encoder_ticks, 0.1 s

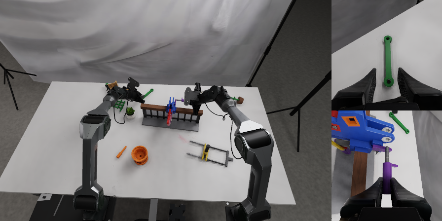R joints 0 122 -99 29 42 -92, 498 -70 151, 41 47 -78, 90 -6 44, 13. L joints 2 145 -111 -49 33 72, 608 209 48, 57 -42 -71, -59 -80 -1, 35. Camera -98 10 910, 57 4 -82, 6 -100 0
2053,3441,922,2382,2525,999,13,2067,3692,790,1488,2424,2872,35

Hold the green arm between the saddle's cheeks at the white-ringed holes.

2053,3441,922,2382,2525,999,0,2066,3695,789,1488,2427,2872,36
